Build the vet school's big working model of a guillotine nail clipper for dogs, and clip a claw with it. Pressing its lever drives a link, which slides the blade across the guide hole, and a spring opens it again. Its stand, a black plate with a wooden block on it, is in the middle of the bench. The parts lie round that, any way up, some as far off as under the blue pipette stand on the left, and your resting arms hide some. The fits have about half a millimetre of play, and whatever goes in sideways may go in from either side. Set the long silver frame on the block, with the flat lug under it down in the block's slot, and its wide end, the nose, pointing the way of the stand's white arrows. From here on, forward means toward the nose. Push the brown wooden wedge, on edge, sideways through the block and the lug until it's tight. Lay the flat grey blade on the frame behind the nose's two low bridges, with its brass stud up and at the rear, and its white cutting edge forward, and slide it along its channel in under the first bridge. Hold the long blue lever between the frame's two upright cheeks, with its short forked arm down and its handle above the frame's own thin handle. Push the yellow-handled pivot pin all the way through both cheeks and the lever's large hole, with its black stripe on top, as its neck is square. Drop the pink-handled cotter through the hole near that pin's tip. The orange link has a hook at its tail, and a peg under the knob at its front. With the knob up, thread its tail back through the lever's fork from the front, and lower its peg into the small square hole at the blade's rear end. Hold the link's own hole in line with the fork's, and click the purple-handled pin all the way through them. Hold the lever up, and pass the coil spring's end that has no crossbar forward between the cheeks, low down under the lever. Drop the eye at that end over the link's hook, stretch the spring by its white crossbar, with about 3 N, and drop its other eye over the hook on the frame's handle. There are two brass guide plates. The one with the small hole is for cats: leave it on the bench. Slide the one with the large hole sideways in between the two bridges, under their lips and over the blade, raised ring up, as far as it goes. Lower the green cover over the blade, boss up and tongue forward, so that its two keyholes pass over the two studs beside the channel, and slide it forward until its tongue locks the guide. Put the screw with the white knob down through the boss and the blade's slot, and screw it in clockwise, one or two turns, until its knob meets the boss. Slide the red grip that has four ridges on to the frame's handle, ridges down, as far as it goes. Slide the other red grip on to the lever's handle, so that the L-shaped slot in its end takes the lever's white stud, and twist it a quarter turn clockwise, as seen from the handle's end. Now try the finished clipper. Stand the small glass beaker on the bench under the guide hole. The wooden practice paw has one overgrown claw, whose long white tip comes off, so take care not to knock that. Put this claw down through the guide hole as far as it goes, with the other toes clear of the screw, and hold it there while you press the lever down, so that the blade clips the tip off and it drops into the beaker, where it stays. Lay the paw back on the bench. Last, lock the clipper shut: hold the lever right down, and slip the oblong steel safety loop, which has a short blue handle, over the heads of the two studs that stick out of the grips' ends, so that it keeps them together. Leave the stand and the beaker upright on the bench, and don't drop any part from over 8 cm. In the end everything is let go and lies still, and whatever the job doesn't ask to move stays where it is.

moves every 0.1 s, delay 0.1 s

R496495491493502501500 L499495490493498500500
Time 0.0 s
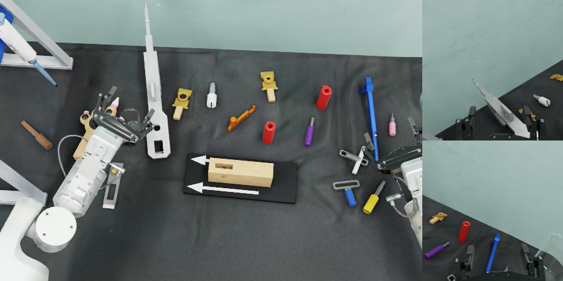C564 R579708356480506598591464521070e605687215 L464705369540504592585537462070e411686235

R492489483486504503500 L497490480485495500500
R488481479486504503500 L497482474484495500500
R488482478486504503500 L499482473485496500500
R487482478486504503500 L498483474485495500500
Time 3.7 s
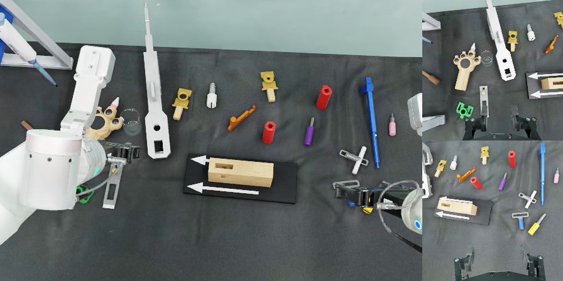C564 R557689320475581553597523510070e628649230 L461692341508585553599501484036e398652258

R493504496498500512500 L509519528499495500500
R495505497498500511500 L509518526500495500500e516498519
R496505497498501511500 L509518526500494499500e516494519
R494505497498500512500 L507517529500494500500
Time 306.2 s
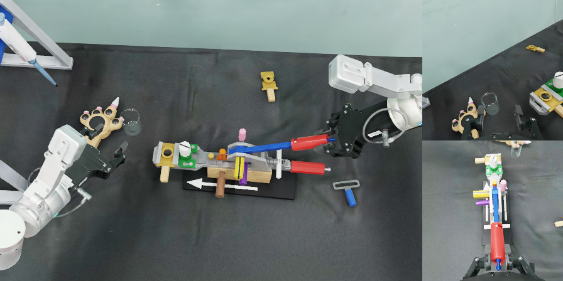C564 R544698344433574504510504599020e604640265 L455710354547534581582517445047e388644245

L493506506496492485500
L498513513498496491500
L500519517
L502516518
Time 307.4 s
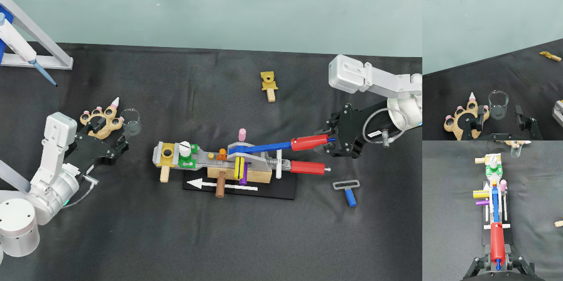C564 R544698344433574504510504599020e604640265 L453722365546530584588501452047e396654253

L503506504
L502504502
hold
hold
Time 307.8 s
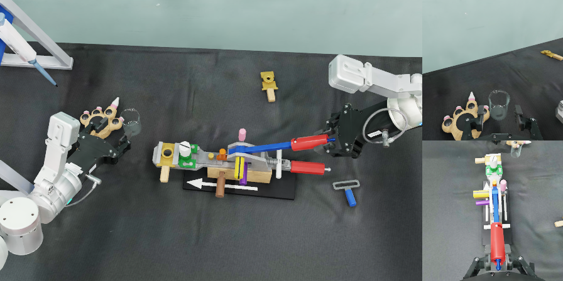C564 R544698344433574504510504599020e604640265 L454724366546530584588501452047e397656255

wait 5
L503507504500499500495
L506513508501499499495
L506512506
L504508507
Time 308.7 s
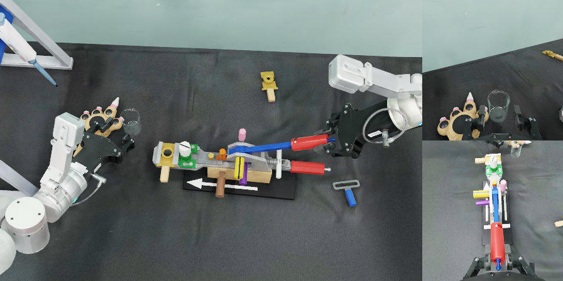C564 R544698344433574504510504599020e604640265 L456727368545529584588500453043e400658256

L504505509
L505503509
L503500506
L502499506
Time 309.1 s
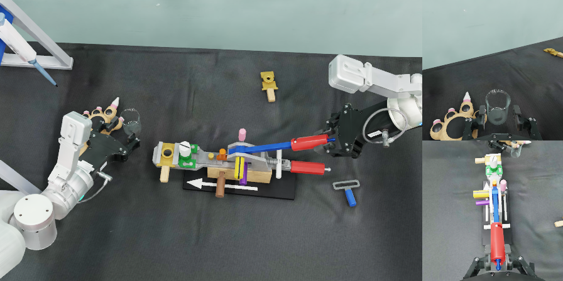C564 R544698344433574504510504599020e604640265 L457730370545529584588500452042e403661259

L503499507
L504499508
L503499508
L502499507
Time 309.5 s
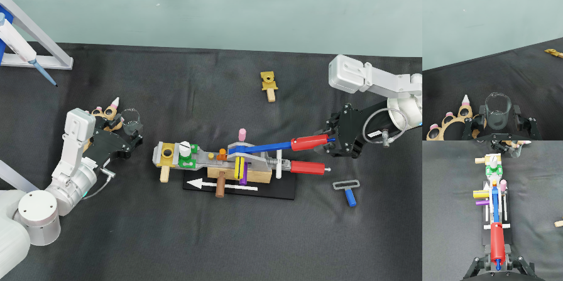C564 R544698344433574504510504599020e604640265 L459731372545529584588500452042e405662260

L501499505
L501498503
L500497502
L500497502
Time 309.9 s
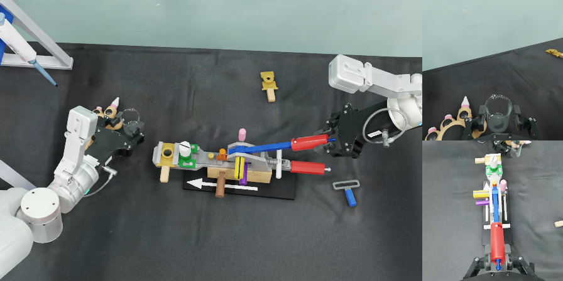C564 R544698344433574504510504599020e604640265 L459731373545529584588500452042e406662261

L500497502
L500497502
L500498501
hold
hold
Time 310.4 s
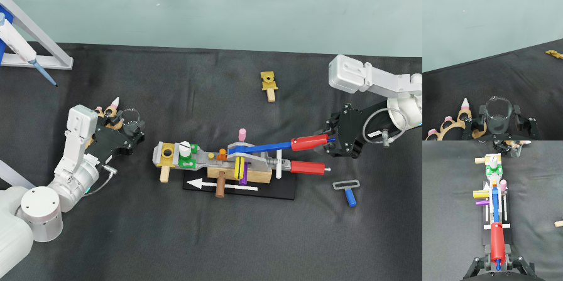C564 R544698344433574504510504599020e604640265 L459730373546529584588500452042e406662261

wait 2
L499500500500500500494
L500500500500500500494
L500500500500500500489
L500500500500500500489
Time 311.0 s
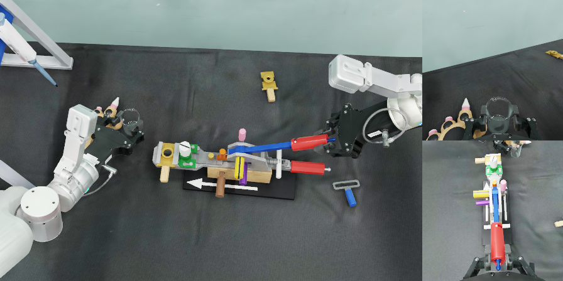C564 R544698344433574504510504599020e604640265 L459730374545529584588500453036e406662261

L500500500500500500489
L500500500500500500494
L500500500500500500494
L500500500500500500494
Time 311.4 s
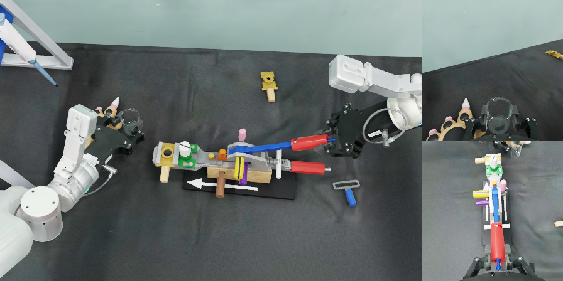C564 R544698344433574504510504599020e604640265 L459730374545529584588500453035e406662261

L500500500500500500504
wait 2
L502496496500502500500
L504491492500505500500
L506491483500510500500
L508494475500513500500
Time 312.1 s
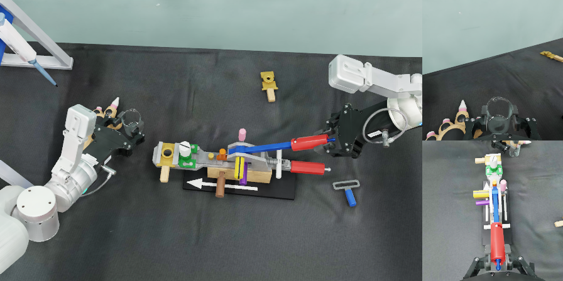C564 R544698344433574504510504599020e604640265 L461728371550529582585500448035e404660260

L505499471500513501500
L504502473500512500500
L502504477500510500500
L500505486499506501500
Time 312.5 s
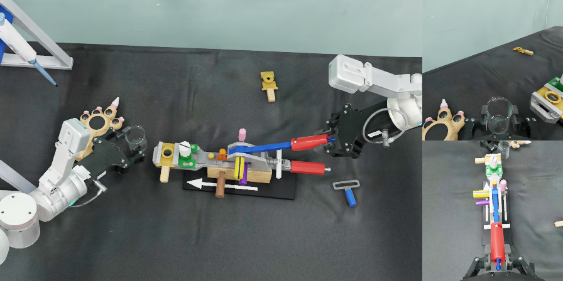C564 R544698344433574504510504599020e604640265 L463726361564528571574500433035e400658257

L501505489499505501500
L503505489500505500500
L503505489500505500500
L502506490499505500500
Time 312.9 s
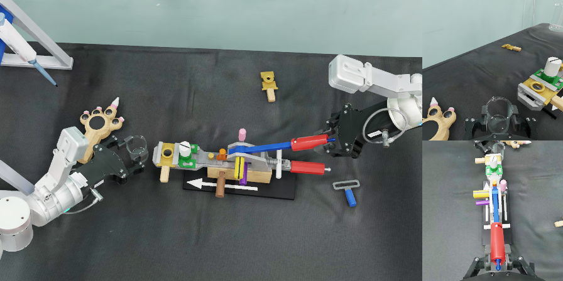C564 R544698344433574504510504599020e604640265 L464727356569529566569500428035e399657256

L501504492500503500500
L503504494500502500500
L505505493499503501500
L507505493
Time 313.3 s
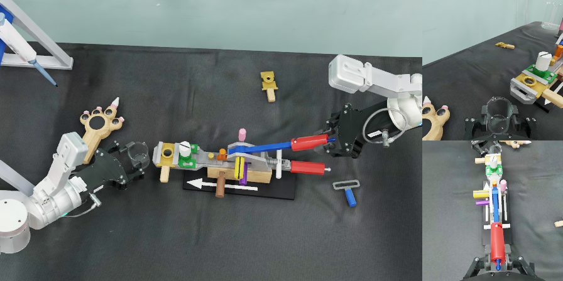C564 R544698344433574504510504599020e604640265 L465728354572529563566500425035e399658256

L506503495500502500500
L503502497
L501502498
L501503498
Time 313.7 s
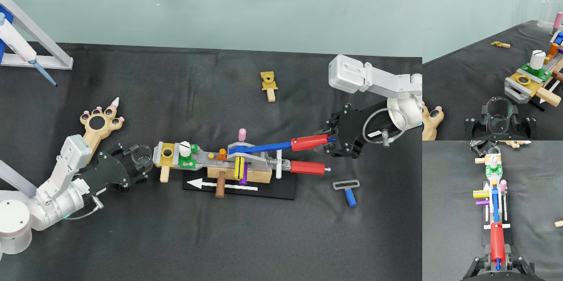C564 R544698344433574504510504599020e604640265 L466729353573529562564500423035e399658256

L501502498
L501502498
L501502498
L500501499
L500501499
hold
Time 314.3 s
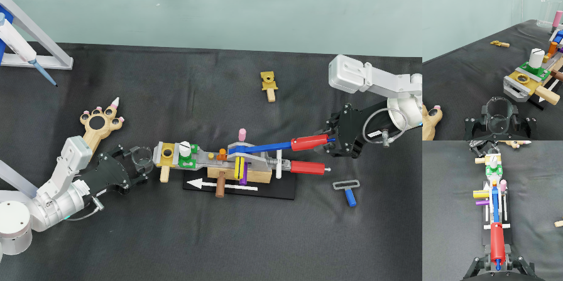C564 R544698344433574504510504599020e604640265 L466729352574529561564500423035e399658256

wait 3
L503500500
L506500499
L506500499
L506500499
L507500500
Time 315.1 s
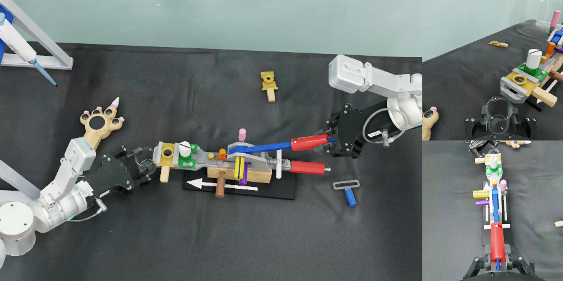C564 R544698344433574504510504599020e604640265 L468730352574529561564500423035e399658256

L507500500
L507500500
L508499500
L508499500
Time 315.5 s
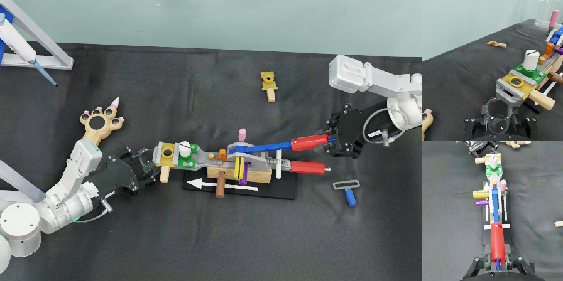C564 R544698344433574504510504599020e604640265 L471730351573529561564500423035e400658256

L507499500
L507499500
L507499500
L507498500
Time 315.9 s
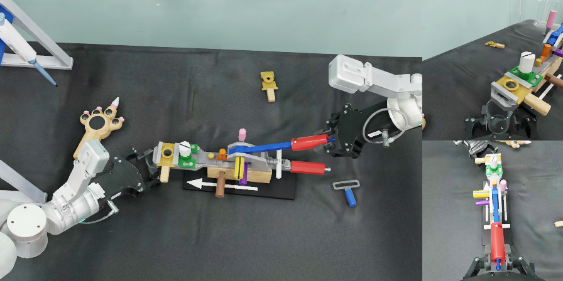C564 R544698344433574504510504599020e604640265 L473730351574529561564500423035e400659257

L507498501
L507498501
L507499500
L507499500
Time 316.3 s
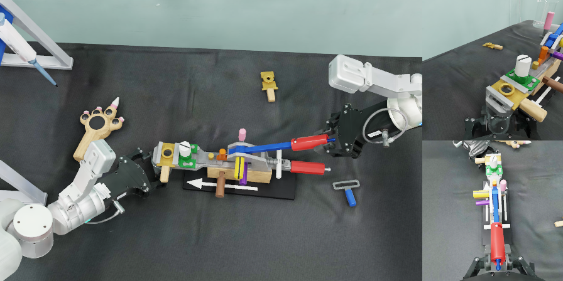C564 R544698344433574504510504599020e604640265 L476730351574529561564500423035e401659257

L506499500
L505499501
L505499501
L504499501
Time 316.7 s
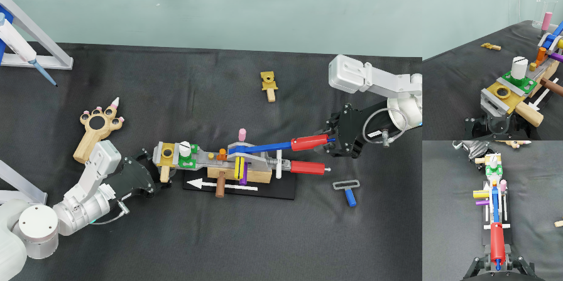C564 R544698344433574504510504599020e604640265 L478730351574529561564500423035e401659258

L503500500
hold
L501501501
hold
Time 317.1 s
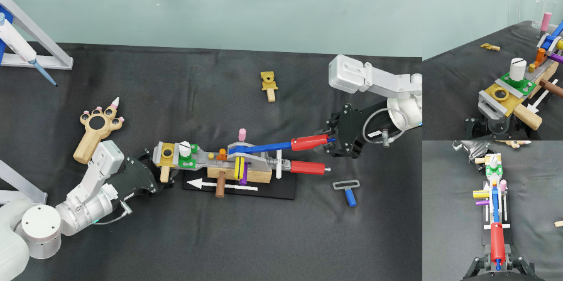C564 R544698344433574504510504599020e604640265 L479730351574529561564500423035e402660258

hold
hold
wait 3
L499501500500500500514
L499501500500500500509
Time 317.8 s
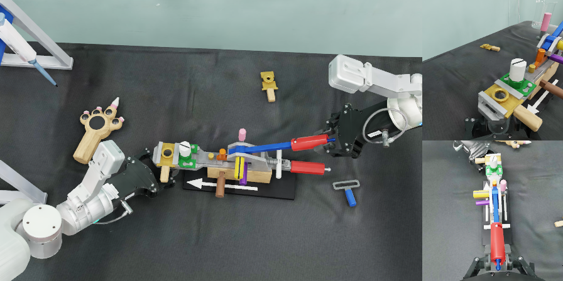C564 R544698344433574504510504599020e604640265 L479730351574529561564500423037e402660258

L500500499500500500505
hold
hold
hold
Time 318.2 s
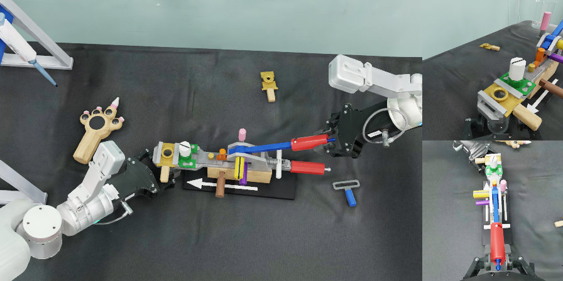C564 R544698344433574504510504599020e604640265 L479731351574529561564500423044e402660258

L496500498
L493500495
L487500489
L483500484
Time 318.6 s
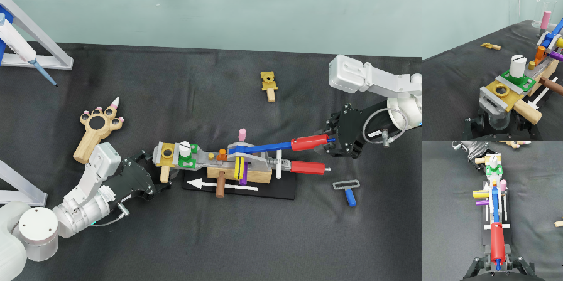C564 R544698344433574504510504599020e604640265 L477730349573529561564500423044e401659257

L481501485
L483500487498500501500
L483498494494497505500
L483495499491494507500
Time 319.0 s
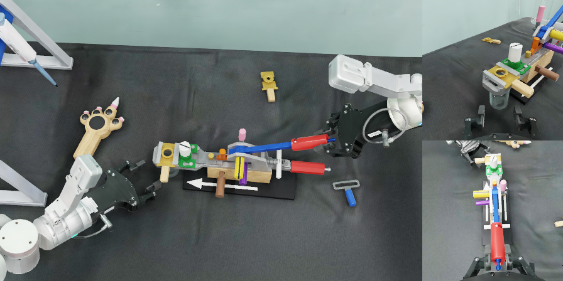C564 R544698344433574504510504599020e604640265 L469731344572533561565500424044e396656252

L483488504490493508500
L482489505489493509500
L482487507489493508500
L483487507489493508500
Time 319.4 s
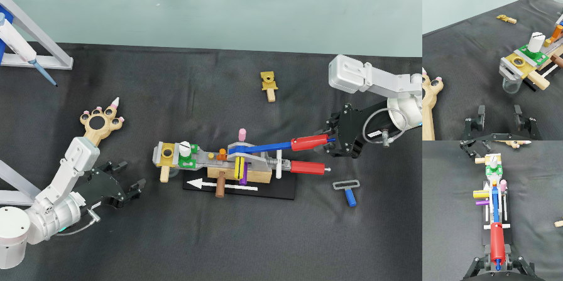C564 R544698344433574504510504599020e604640265 L461730344560552560573496431044e391648250

L484486509490493509500
L484487510490492509500
L485487512489492508500
L485488513489493508500
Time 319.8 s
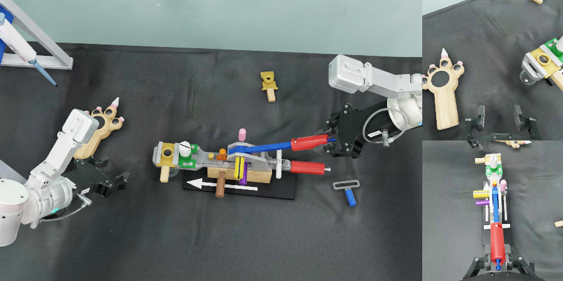C564 R544698344433574504510504599020e604640265 L453728346544571555581495441044e391643250

L485488516490493508500
L484490516489493508500
L484491517489493508500
L484491518489493508500
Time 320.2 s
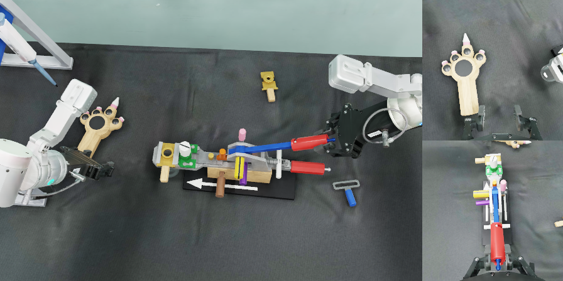C564 R544698344433574504510504599020e604640265 L445726350528585544587496451044e394641256

L492493513494496505500
L494494512496496504500
L490498509493496505500
L492496511494496505500
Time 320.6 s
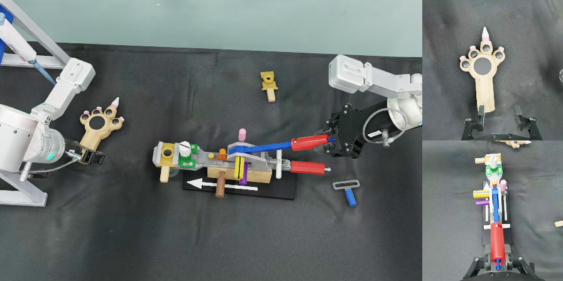C564 R544698344433574504510504599020e604640265 L440725354517592535591499458044e399640263

L496497508496497503500
L498500506498498501500
L497502506498499501500
L498504505497499502500
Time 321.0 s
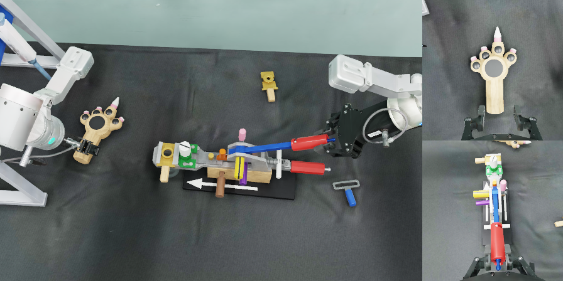C564 R544698344433574504510504599020e604640265 L437725357512595530592500462044e404640268

L498504505497499502500
L499504505498499501500e510493511
L498502505498499501500e508491509
L498499504
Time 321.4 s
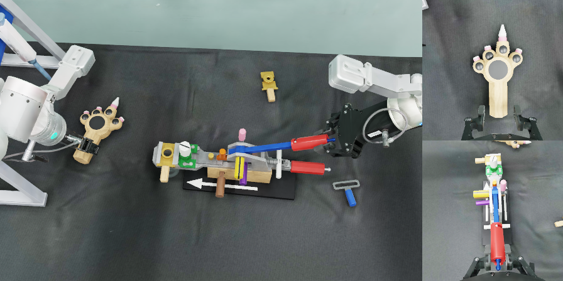C564 R544698344433574504510504599020e604640265 L436727358510596526593501464044e407639271

L501498502
hold
hold
hold
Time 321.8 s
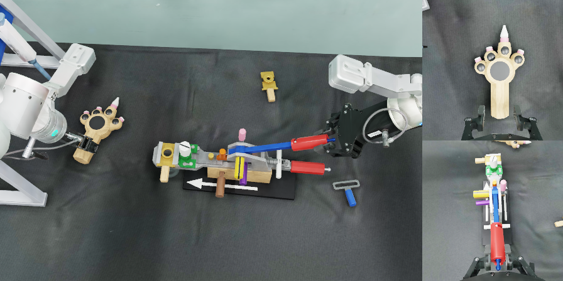C564 R544698344433574504510504599020e604640265 L436727359509596526593501463044e409639272

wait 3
L502508503500499500494
L503514505500499500494
L504517503
L503512501499499499500
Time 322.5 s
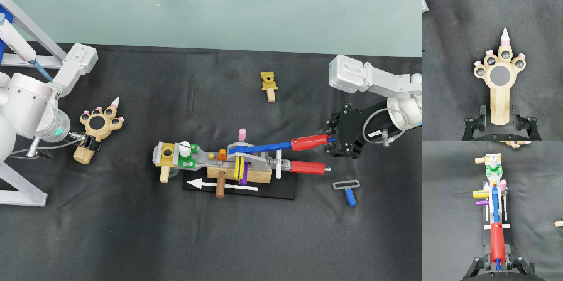C564 R544698344433574504510504599020e604640265 L437731361509596526593501464039e410640274

L502510500
L501509501
L501509501e506497505
L501509501e506496505
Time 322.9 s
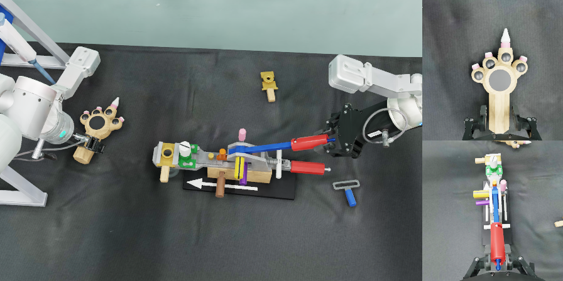C564 R544698344433574504510504599020e604640265 L438734361510596526594500465039e412641275

L499504501
L500504501
L501506502
L501507501
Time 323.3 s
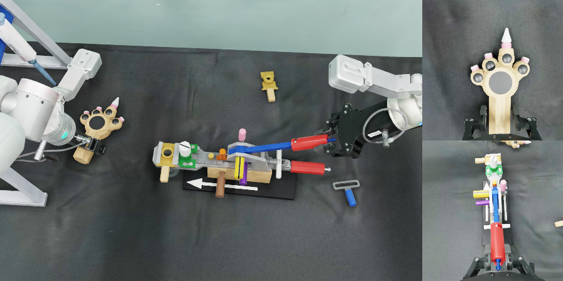C564 R544698344433574504510504599020e604640265 L438735362509596526594500465039e414641276

L500505499
L500502499
hold
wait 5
L500501500500501500478
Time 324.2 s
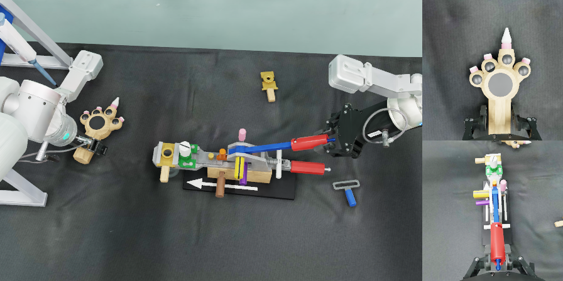C564 R544698344433574504510504599020e604640265 L438737362509596526594500465039e415641276

L500501500500500500478
L500500500500500500487
L500500500500500501487
L500500500500500500487
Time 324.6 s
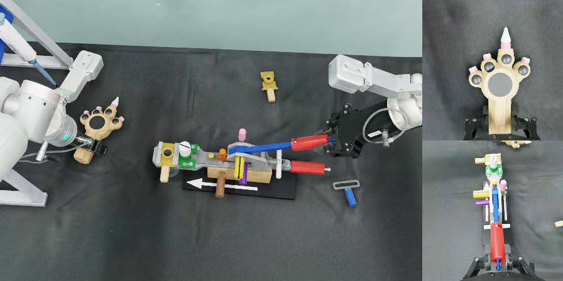C564 R544698344433574504510504599020e604640265 L438737362509596526594500465031e415641276

hold
hold
hold
hold
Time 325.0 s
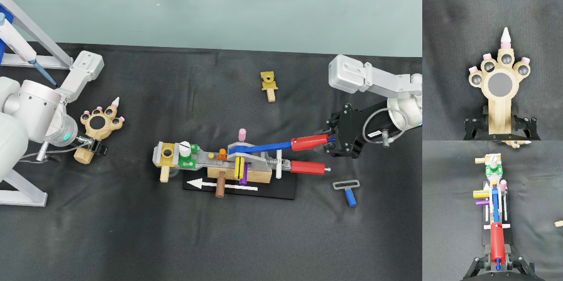C564 R544698344433574504510504599020e604640265 L438737362509596526594500465031e414641276

L499490500501500501490
L499480500501501501490
L502477502503506506490
L503481503506510511490
L506485500506512512490
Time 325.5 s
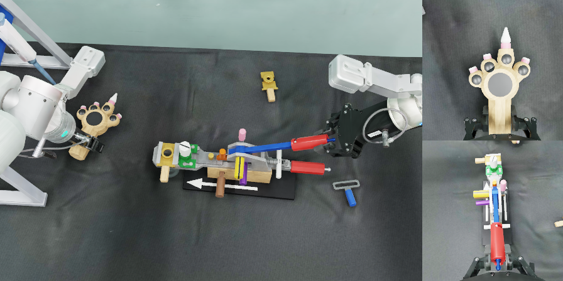C564 R544698344433574504510504599020e604640265 L438731362504596528591508460031e412638275

L503487500506512513490
L504486501507511513490
L505486500507512512490
L505486500508512511490e497484498
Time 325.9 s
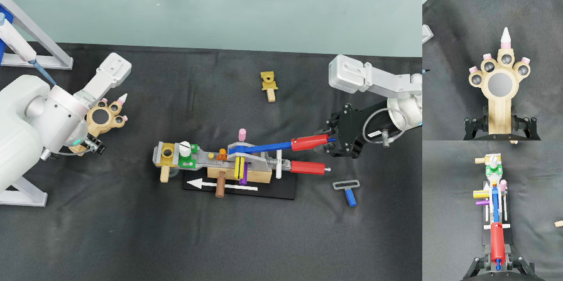C564 R544698344433574504510504599020e604640265 L439726362491592538580529447031e411634274

L504486500508512511490e498484499
L504485500508512512490
L505485501508512512490
L506486500508512511490
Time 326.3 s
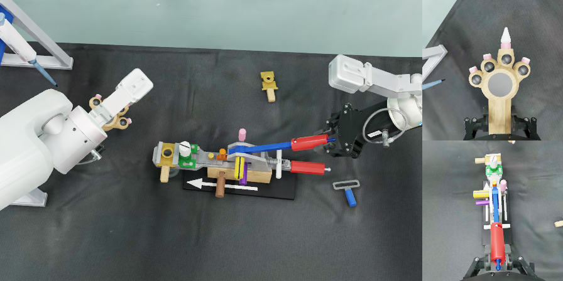C564 R544698344433574504510504599020e604640265 L440721362484585550563548439031e409630273

L505486500509512511490
L505486500509512511490
L506486500509512511490
L507486500509512510490
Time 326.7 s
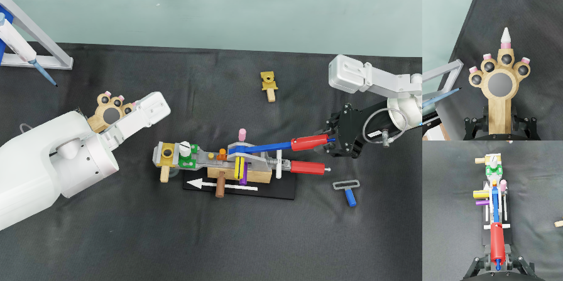C564 R544698344433574504510504599020e604640265 L442716362480574564542565437031e408628272

L507487499509512510490
L506487500509511511490e501491500
L506487499509511511490e501491500
L507486500509512511490
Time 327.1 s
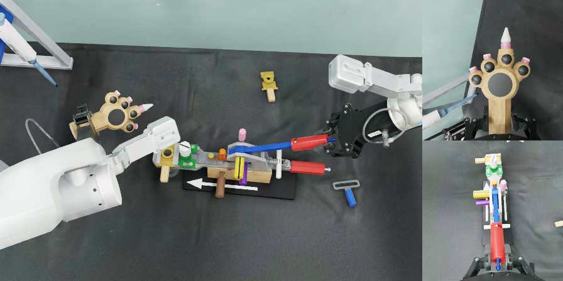C564 R544698344433574504510504599020e604640265 L445711362481562576520578441031e407626271

L507488499509512510490
L506488499509512510490
L506488499509511511490
L506488499509511511490
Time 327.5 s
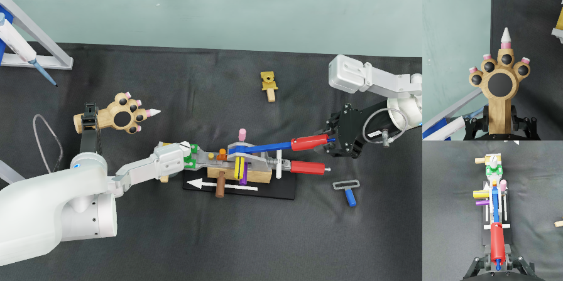C564 R544698344433574504510504599020e604640265 L447706361487548587497587451031e406624271

L507489499509512511490e494505495
L506488499509512511490e492506493
L503492497508510510490
L504492497508511511490
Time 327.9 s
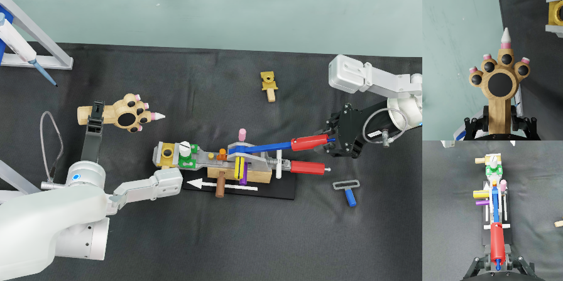C564 R544698344433574504510504599020e604640265 L450701361497534594475591466031e405625269

L505489498509512511490
L507488499508512511490e492502493
L507488499508512511490e491504492
L503490499508510510490
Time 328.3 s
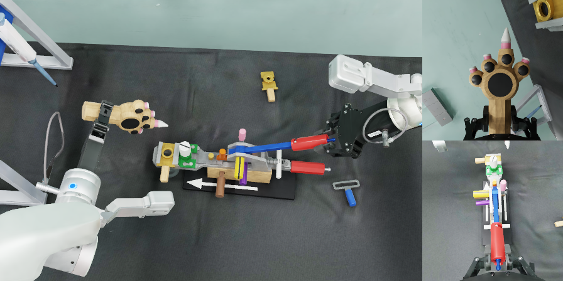C564 R544698344433574504510504599020e604640265 L454697360510523597455588484031e403624268

L504490499508511511490
L506487500508512511490
L506487500508512511490e491500491
L504489500508511511490e488503488
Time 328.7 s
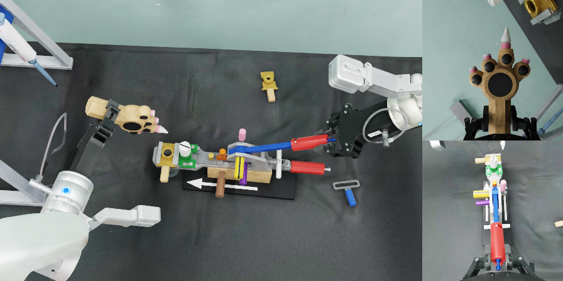C564 R544698344433574504510504599020e604640265 L457692359527513595439579506031e402623266

L503490500507511510490
L506489499507512510490
L506488500507512511490
L506490500507512510490
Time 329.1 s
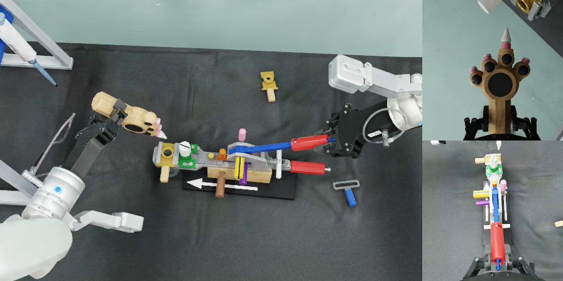C564 R544698344433574504510504599020e604640265 L460689358541509591431568524031e398623263

L506489500507512510490
L508490498507512510490
L508490499508512510490
L509491499507512509490
